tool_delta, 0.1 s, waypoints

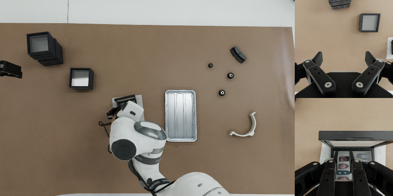R -86 848 95, -11 87 47, 97 0 23, 21. L -414 571 155, 1 100 3, 100 -1 0, 88. Camera 886, 3 99 15, 100 -3 0

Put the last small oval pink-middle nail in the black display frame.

R501499513500500500479 L500500500
